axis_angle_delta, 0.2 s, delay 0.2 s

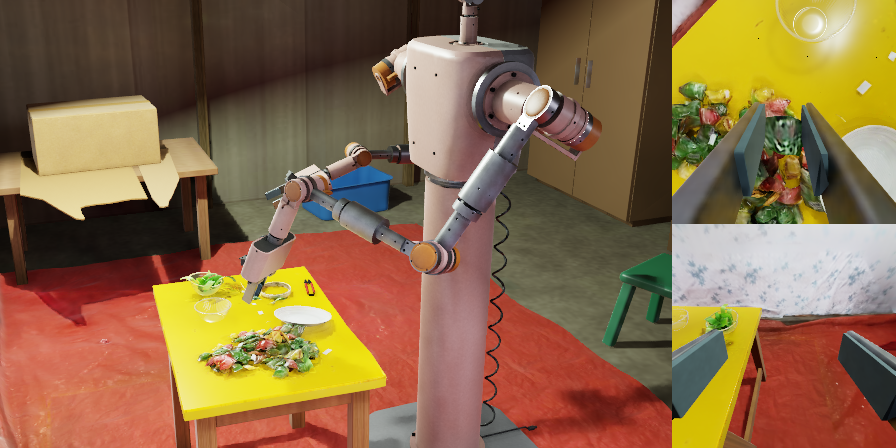R 373 -417 178, 94 -1 -34, -1 -100 -1, 78. L 555 35 104, 31 -25 -92, -72 -70 -5, 23. Camera 938 1682 893, -32 -88 -34, -94 34 0

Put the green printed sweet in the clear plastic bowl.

right position: 0.0 -0.3 -0.1
left position: 3.8 -7.4 -2.1; rotation: -0.73 -0.50 0.47 15.7; gripper: 2.1
